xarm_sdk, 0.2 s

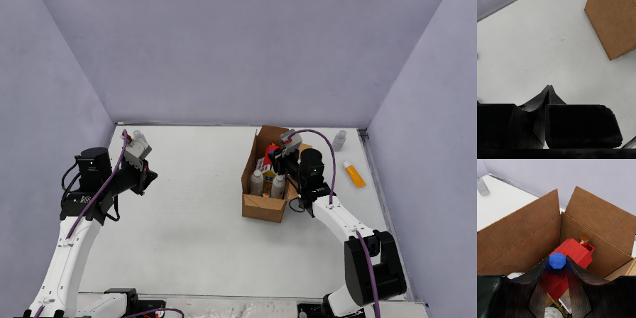R 462 -130 212, 83 54 -17, 55 -84 2, 20. L 338 232 273, 73 -50 -47, -56 -83 0, 0. Camera -86 -35 980, 56 2 -83, 2 -100 -1
right.set_servo_cartesian([461.8, -129.9, 212.2, 172.0, -80.0, 41.1])
right.set_gripper_position(194)
left.set_servo_cartesian([337.8, 232.4, 272.9, 179.5, -62.1, -33.8])
left.set_gripper_position(0)

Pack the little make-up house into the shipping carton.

right.set_servo_cartesian([454.4, -129.2, 183.3, 177.7, -75.5, 35.5])
right.set_gripper_position(320)
left.set_servo_cartesian([337.8, 232.3, 273.0, 179.4, -62.1, -33.6])
